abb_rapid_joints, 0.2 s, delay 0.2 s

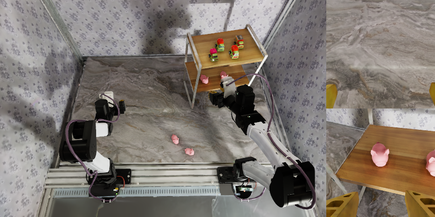R joints 10 61 37 0 -13 -6, 345 -207 203, 84 37 -40, 40 -91 -1, 49. L joints 2 90 23 38 1 1, 381 325 61, 87 4 -49, 4 -100 -2, 93. Camera -149 33 951, 48 1 -88, -1 -100 -2
T_ROB_R: MoveAbsJ [9.8,61.3,37.0,0.2,-13.4,-5.8], vmax, fine, tool0;
T_ROB_R: g_MoveTo 49.2;
T_ROB_L: MoveAbsJ [1.8,89.8,22.8,38.2,0.9,1.0], vmax, fine, tool0;
T_ROB_L: g_MoveTo 93.0;

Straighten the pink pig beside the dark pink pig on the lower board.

T_ROB_R: MoveAbsJ [6.7,72.1,38.6,11.6,-22.1,-8.5], vmax, fine, tool0;
T_ROB_R: g_MoveTo 49.5;
